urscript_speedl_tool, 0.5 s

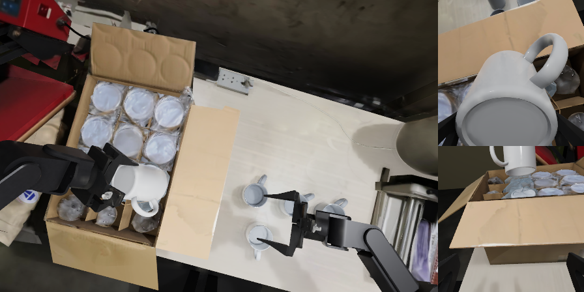R 108 729 -72, -96 21 17, 19 9 98, 99. L -208 653 15, 51 85 -10, -45 16 -88, 81. Camera 1127, 0 99 14, 100 0 0

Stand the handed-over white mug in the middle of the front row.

speedl(in_tool([0.080, 0.019, 0.020, 0.16, 0.34, -0.19]), a=5) # right
rq_move(1) # right
speedl(in_tool([0.081, -0.010, 0.027, 0.25, 0.54, -0.30]), a=5) # left
rq_move(81) # left
